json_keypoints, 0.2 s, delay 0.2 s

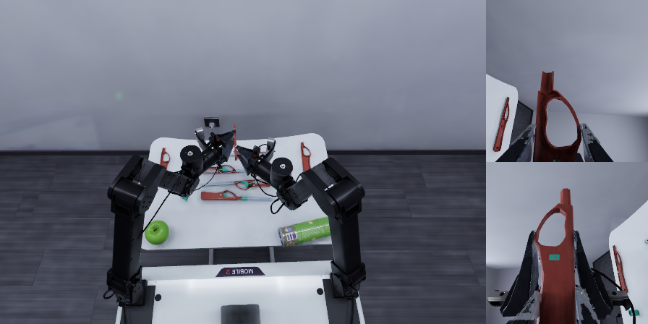R 415 -10 184, 70 71 -4, -5 0 -100, 30. L 468 6 184, 71 -70 -4, 6 0 100, 36. Camera -96 -13 996, 50 -1 -87, -4 -100 -1
{"right": {"points": [330.9, -95.8, 188.2, 416.1, -10.2, 208.7, 413.4, -10.1, 159.2]}, "left": {"points": [383.3, 90.9, 188.9, 470.1, 6.6, 212.0, 466.7, 6.4, 156.1]}}

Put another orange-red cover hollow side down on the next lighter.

{"right": {"points": [330.8, -95.8, 187.4, 415.7, -10.2, 200.8, 413.8, -10.1, 165.4]}, "left": {"points": [383.2, 91.0, 188.3, 470.3, 6.8, 222.1, 466.4, 6.1, 147.1]}}
